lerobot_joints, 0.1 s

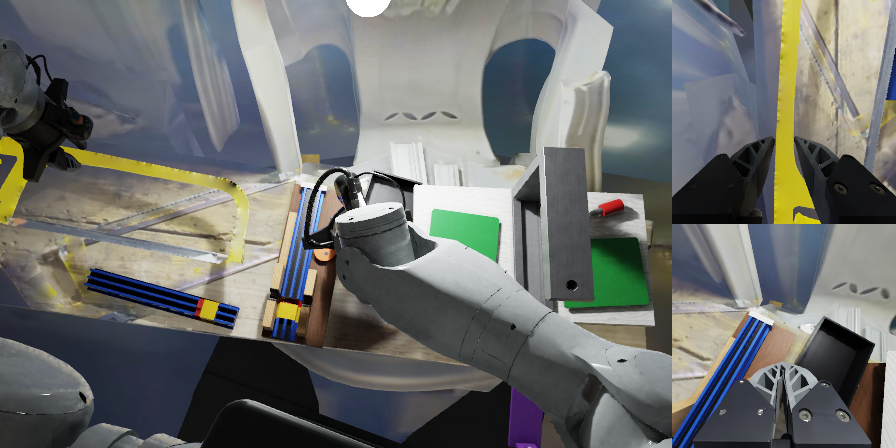R joints -52 -81 1 -72 80 30 -40, 362 106 49, 36 26 -90, 58 -82 0, 0. L joints 76 -38 -71 -49 29 -15 -64, 317 524 58, 4 -10 -99, -98 -18 -2, 24. Camera 88 22 992, 27 10 -96, 35 -94 0
{"right_j1.pos": -51.7, "right_j2.pos": -81.1, "right_j3.pos": 0.6, "right_j4.pos": -71.9, "right_j5.pos": 80.3, "right_j6.pos": 30.1, "right_j7.pos": -40.4, "right_grip.pos": 0, "left_j1.pos": 76.1, "left_j2.pos": -38.0, "left_j3.pos": -70.6, "left_j4.pos": -48.8, "left_j5.pos": 28.7, "left_j6.pos": -15.1, "left_j7.pos": -64.0, "left_grip.pos": 30}

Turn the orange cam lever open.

{"right_j1.pos": -53.6, "right_j2.pos": -78.2, "right_j3.pos": 2.1, "right_j4.pos": -75.6, "right_j5.pos": 78.4, "right_j6.pos": 30.9, "right_j7.pos": -41.0, "right_grip.pos": 0, "left_j1.pos": 72.8, "left_j2.pos": -40.3, "left_j3.pos": -69.1, "left_j4.pos": -42.7, "left_j5.pos": 30.7, "left_j6.pos": -17.7, "left_j7.pos": -62.7, "left_grip.pos": 0}
